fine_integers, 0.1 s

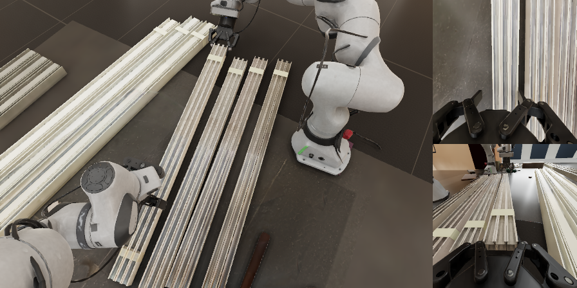R 547 -617 63, -24 78 -58, 96 28 -2, 64. L 350 85 61, 3 -13 -99, -96 -28 0, 88. Camera 39 135 886, 27 -38 -88, -82 -57 0
54749,-61666,6347,-13711,-18130,-6877,6412,35030,8529,6110,24467,-18300,1610,8840

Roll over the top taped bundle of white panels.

55378,-62933,6620,-13884,-18699,-6730,2426,35006,8434,6125,24490,-18257,1638,8794
